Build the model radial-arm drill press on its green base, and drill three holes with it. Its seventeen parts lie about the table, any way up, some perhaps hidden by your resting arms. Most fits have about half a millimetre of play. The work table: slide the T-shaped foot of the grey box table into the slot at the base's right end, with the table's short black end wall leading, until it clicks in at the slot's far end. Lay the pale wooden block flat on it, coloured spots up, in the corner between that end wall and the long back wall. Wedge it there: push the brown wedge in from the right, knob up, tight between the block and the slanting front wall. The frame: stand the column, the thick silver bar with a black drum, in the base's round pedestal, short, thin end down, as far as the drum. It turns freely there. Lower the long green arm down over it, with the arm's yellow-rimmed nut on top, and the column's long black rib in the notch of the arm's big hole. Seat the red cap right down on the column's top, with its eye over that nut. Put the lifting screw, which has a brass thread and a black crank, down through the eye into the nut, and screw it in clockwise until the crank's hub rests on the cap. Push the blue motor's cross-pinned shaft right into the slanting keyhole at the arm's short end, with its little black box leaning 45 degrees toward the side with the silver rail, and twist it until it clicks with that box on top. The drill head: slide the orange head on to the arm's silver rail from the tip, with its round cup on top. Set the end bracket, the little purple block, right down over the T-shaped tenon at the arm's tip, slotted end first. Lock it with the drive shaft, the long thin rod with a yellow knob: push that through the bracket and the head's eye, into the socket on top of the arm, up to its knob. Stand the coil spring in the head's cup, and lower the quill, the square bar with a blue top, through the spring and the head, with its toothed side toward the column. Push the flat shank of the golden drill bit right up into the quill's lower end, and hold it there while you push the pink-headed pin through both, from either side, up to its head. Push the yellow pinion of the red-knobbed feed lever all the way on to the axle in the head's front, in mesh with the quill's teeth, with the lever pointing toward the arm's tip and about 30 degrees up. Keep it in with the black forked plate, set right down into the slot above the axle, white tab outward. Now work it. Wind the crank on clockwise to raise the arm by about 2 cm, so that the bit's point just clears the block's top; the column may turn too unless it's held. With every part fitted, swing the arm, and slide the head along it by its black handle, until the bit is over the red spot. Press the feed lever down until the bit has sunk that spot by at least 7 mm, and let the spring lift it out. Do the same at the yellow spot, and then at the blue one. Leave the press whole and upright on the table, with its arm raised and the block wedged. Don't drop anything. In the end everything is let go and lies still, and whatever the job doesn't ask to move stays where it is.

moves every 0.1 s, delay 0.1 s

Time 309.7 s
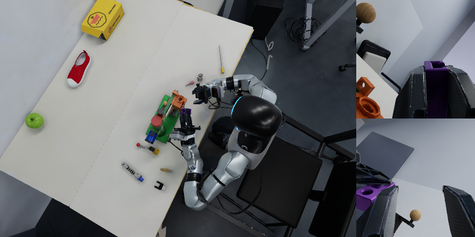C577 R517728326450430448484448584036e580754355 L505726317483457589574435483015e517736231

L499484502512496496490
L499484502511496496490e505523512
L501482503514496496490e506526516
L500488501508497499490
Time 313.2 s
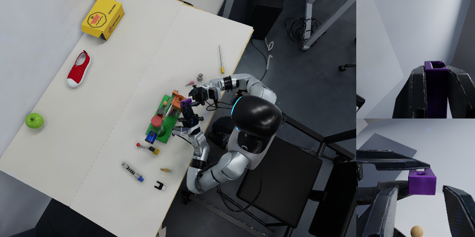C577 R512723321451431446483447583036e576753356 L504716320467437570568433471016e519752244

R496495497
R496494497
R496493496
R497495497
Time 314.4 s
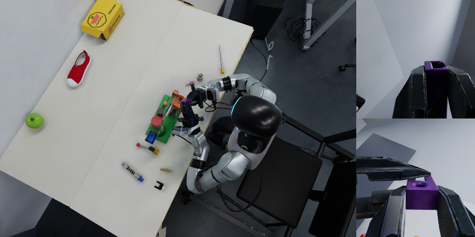C577 R511720320451431447483448584022e575753356 L504716319467436570568433471016e519752244

R501500500500499500478
hold
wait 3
L501501501499501500525
L501503501499501500525
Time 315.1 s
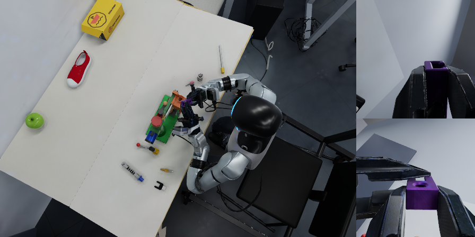C577 R511720320452431446482447583022e575753356 L504716320468437570568433471019e519752244

L501502501499500500520
hold
hold
hold
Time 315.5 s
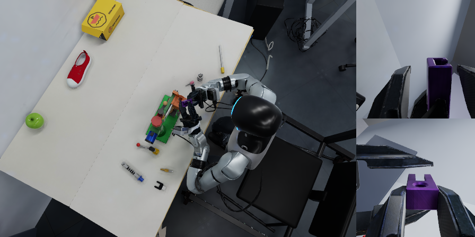C577 R511720320452431446482447583022e575752357 L505716320468437571568433471039e520752243

hold
R499494504502501496490 L502509490
R499488508505501491490 L505516480
R498485512508501485490 L507524474494499501500
R497484513509500482490 L507526474488500504500
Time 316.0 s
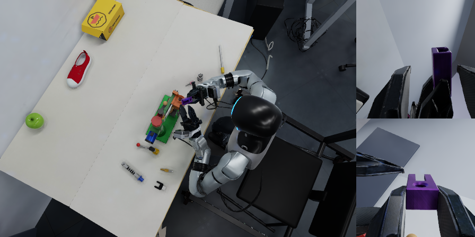C577 R511718323445439443479444580022e578748361 L506722315467440573568431474039e522751238

R498489508505500487490 L505517483490500504500
R497491509505500487490 L503515486489501504500
R497492510507501485490 L502519487486500503500
R496493515511502481490 L501526484481500504500
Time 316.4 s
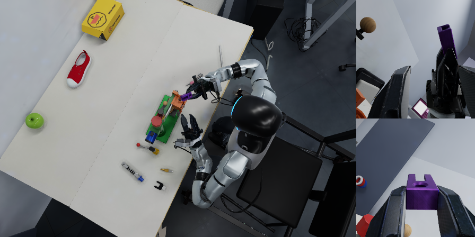C577 R511715326435457438468442574022e583737367 L507730308470452582572432487039e524743229

R496493513510501481490 L502526484481500504500
R496495514509501480490 L501526484480500505500
R495497514509501480490 L501527483480500505500
R495499515510502480490 L501526483480500505500
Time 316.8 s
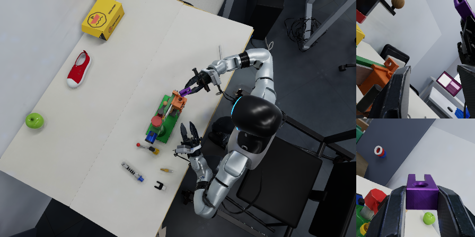C577 R510714330427483434453442567022e588723370 L507739303472472592576435503039e525732222

R495500514510502480490 L501527483480500505500
R495503516511503479490 L501518489487499504500
R495504516511503479490 L500509495494499502500
R494507518511504479490 L500503498
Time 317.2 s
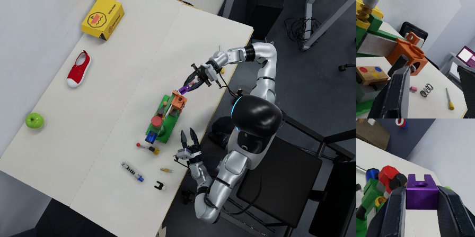C577 R510714333427510433439446558022e588715370 L508745299473486595579441513039e526726220

R493510518510504479490 L499502498
R493512518510504478490 L499502498
R493513518511504478490 L499502499
R493515520512505478490 L499502499
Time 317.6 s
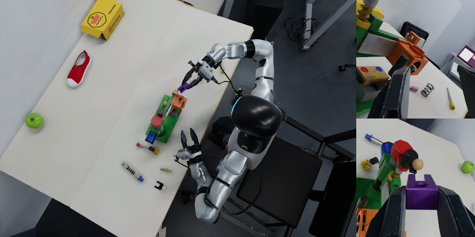C577 R508716336433537436427455551022e582711370 L508745298473486595579441514039e526726220

R493517520512506478490 L499502499
R493518520512506479490
R493518519512505479490
R492519518512505479490
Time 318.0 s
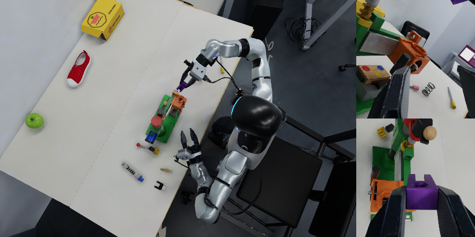C577 R507722339444562444417467546022e573707369 L508746298473487595579441514039e526726220

R492519518512505480490
R492521518513506480490
R492521517513505480490
R492523516513505480490
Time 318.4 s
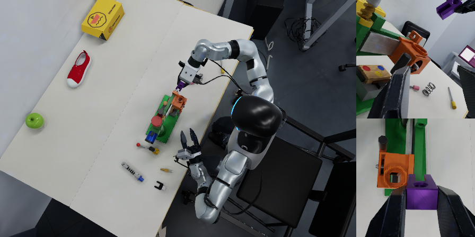C577 R505729341462581455412483543022e564704365 L507746298472487595579441515039e526726220

R492522515512505482490
R494515513509505488490
R494511511507504492490
R495508509505504495490
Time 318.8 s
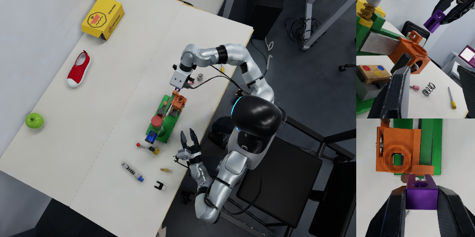C577 R503736344477591465410495544022e556703360 L507746298472487595579441515039e526726220

R494507506505503496490
R495505506504502497490e494492492
R495504505504502497490e494491491
R496504504503502497490
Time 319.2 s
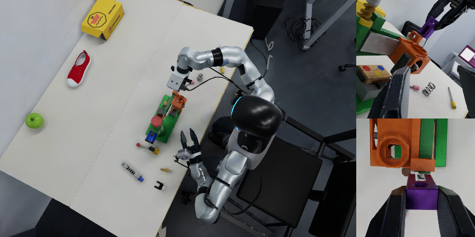C577 R502740344483594470411498545022e553703358 L507746298472487595579441515039e526726220

R495505503503502497490
R495503504503502498490
R495500504
R496497505
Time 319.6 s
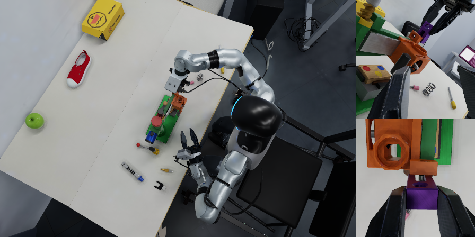C577 R502743344488595472411502545022e551702356 L507746298472487595579441515039e526726220

R496495505
R497495504
R497495504
R497495504
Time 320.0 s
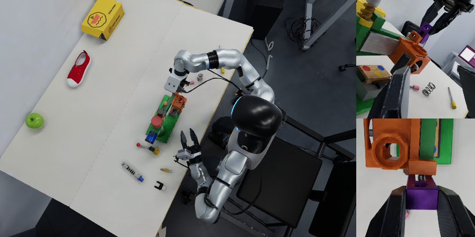C577 R502743344488595472411502546022e551702356 L507746298472487595579441515039e526726220

R497495504
R498496502
R499498500
hold
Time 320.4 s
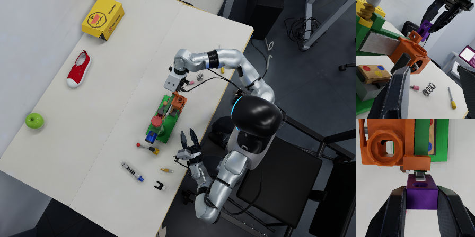C577 R501742345487595473411500546022e551702356 L507746298472487595579441515039e526726220

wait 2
R499491499496500502490
R499482499492500504490
R499479499485500507490
R499481497481499509490
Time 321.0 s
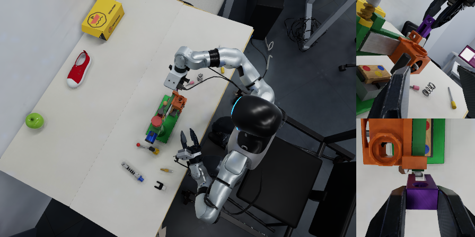C577 R501737346482593467412499547022e552702357 L507746298472487595579441515039e526726220

R499489495478498510490
R499495494478498511490
R498501494482499509490
R498502494487498507490e509506507
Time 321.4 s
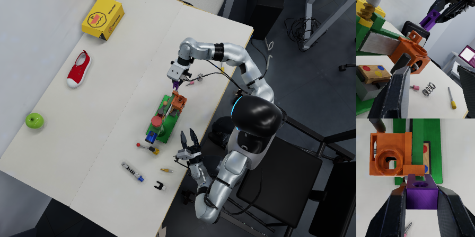C577 R501736346472580447412501548022e556705361 L507746298472487595579441515039e526726220

R498504494491498505490e505504504
R500507496492499504490
R500509497492500504490
R500508496492499504490
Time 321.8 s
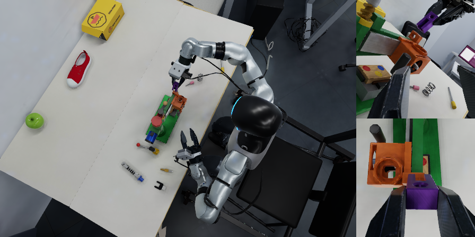C577 R501739345469573440411501547022e558707363 L507746298472487595579441515039e526726220

R499503496494499503490
R499499496496499502490
R499498498
R500499498
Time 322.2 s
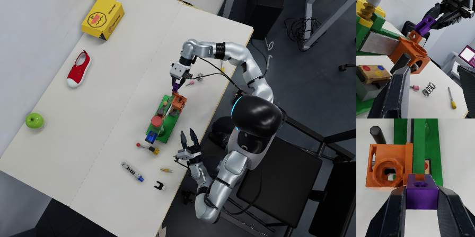C577 R500740345468570437411501546022e559709364 L507746298472487595579441515039e526726220

R500499498
R500500497
hold
hold
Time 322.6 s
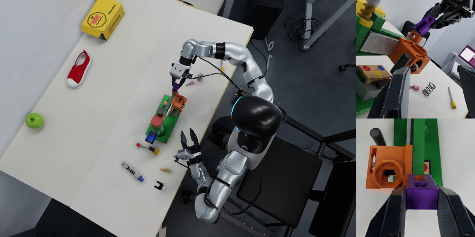C577 R500740345468569436411501546022e559709364 L507746298472487595579441515039e526726220

hold
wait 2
R501496502
R502493503
R502494503507500497490
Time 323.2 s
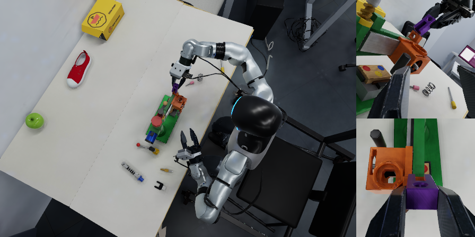C577 R501739344468569435411501545022e559708364 L507746298472487595579441515039e526726220

R501496504513501494490
R501502504519502490490
R502506505520502488490
R503506506520502488490
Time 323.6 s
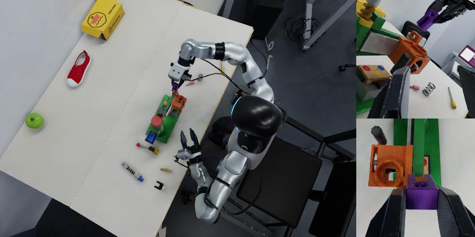C577 R500737343474581447410500544022e556704361 L507746298472487595579441515039e526726220

R502506508520503489490
R502505509520503490490
R502504509520503490490
R502506509514503493490
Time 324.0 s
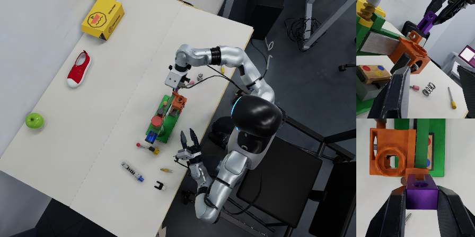C577 R500738343484593466410500544022e552700356 L507746298472487595579441515039e526726220

R501508509508504496490
R501509508503503498490e501496498
R500510505503502499490e501496498
R501510503
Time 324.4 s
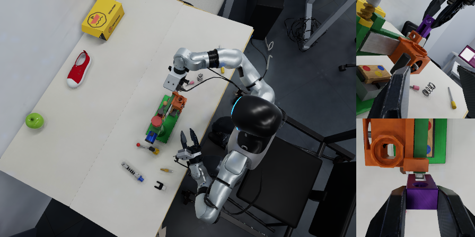C577 R501740344486595472411501546022e551699354 L507746298472487595579441515039e526726220

R500507504
R500503504
R500502505
R500501505
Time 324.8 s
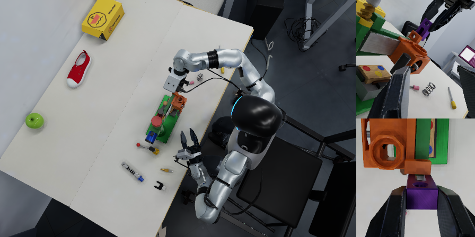C577 R501742345487595473411501546022e551699354 L507746298472487595579441515039e526726220

R500501504
R500501504
R500501504
R500500503
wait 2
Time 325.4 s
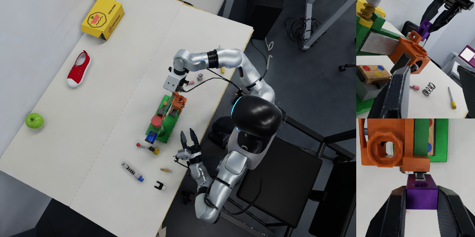C577 R501742345487595473411501547022e551699354 L507746298472487595579441515039e526726220

hold
R500500501
R500501501
R500503501
R500505501
R500504500
R500503499
hold
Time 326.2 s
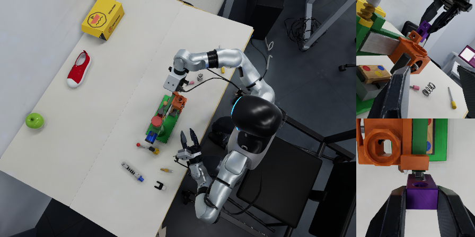C577 R501743346486596474412500547022e551699355 L507746298472487595579441515039e526726220

hold
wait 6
R500500500500500499490
R501501499501500498490
R500502500
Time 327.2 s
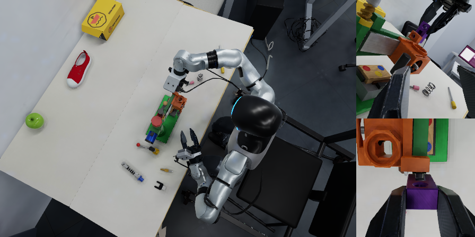C577 R501743345487596474411501546022e550699354 L507746298472487595579441515039e526726220

R501504501
R500505502
R500508502
R500507501
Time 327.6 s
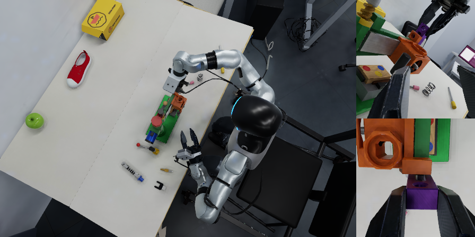C577 R500744345487596475412501547022e550700354 L507746298472487595579441515039e526726220

R502509501
R500500500500500500490
hold
hold
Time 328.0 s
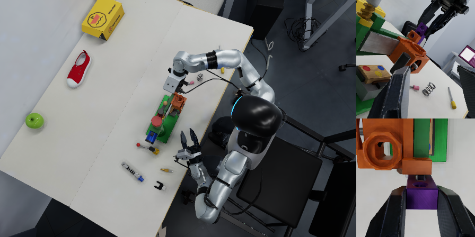C577 R500744345486596475412500547022e550700354 L507746298472487595579441515039e526726220

hold
hold
R500497500
R499493500500500501490
R499493500
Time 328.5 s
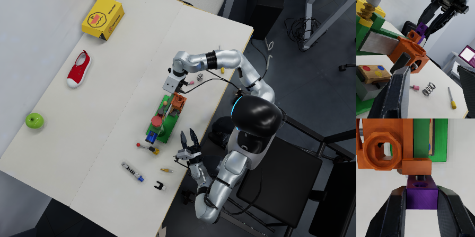C577 R500744345487596475412500547022e550700354 L507746298472487595579441515039e526726220

R499494500
R500496500
R500496500
R500496500
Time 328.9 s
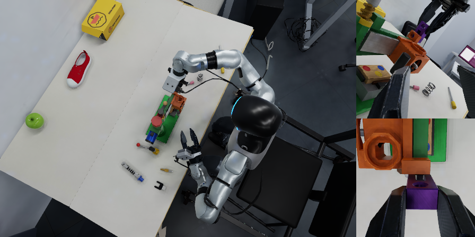C577 R500743345487596475412500547022e550699354 L507746298472487595579441515039e526726220

R499497500
R500498500
hold
hold
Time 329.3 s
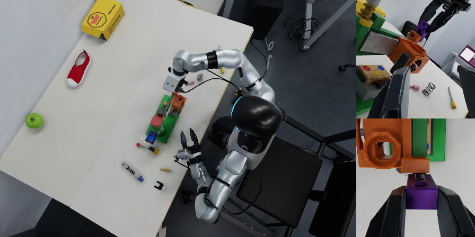C577 R500743345486596475412499547022e550699354 L507746298472487595579441515039e526726220

hold
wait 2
R500500501502499498490
R500501503504498496490
R500502504504498497490
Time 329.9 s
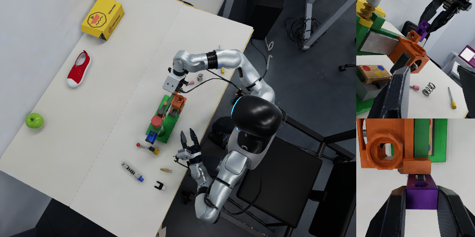C577 R500742345488596476411500545022e550699354 L507746298472487595579441515039e526726220

R500502505
R501501503
R500501502
R500502502
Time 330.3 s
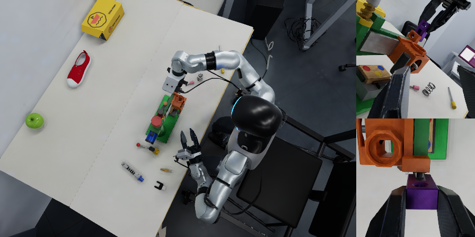C577 R500743345489597477411501545022e549699353 L507746298472487595579441515039e526726220

R500501502
R500501502
hold
hold
hold
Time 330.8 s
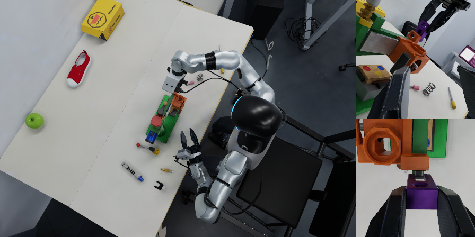C577 R500743346489597478411500545022e549699353 L507746298472487595579441515039e526726220

hold
R501501500
R501502500
R501504500
R501506500
R500508501
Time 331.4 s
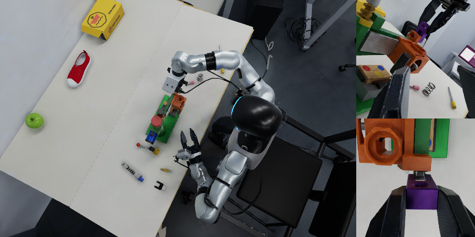C577 R500744346490597478410501544022e549699353 L507746298472487595579441515039e526726220

R500508500
R500507500
R500509500
R501512500e499500499
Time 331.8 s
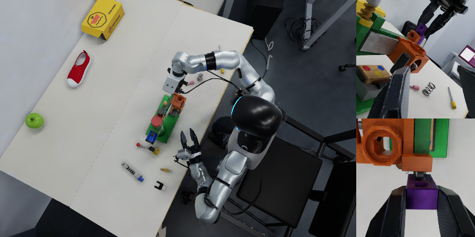C577 R500746346489597478410500544022e549700353 L507746298472487595579441515039e526726220

R501510500e500499499
R502510501
R502512501
R502512500
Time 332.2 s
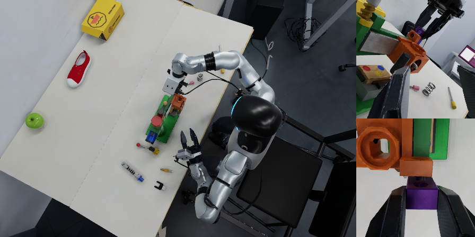C577 R500747346488597478410499544022e549700353 L507746298472487595579441515039e526726220

R503513501500501498490
R500500500500500500490
R500500500
hold
